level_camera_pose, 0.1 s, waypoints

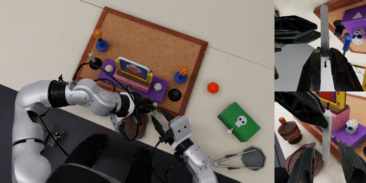R 63 743 97, -57 32 76, 82 19 54, 31. L 43 716 121, 72 69 7, -43 36 82, 11. Camera 849, 0 97 22, 100 0 0
R516686274443532576582519554031 L511679280572569507457536582011

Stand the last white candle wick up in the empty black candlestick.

R514687276443532576582519554031 L511679280572569508456537582007
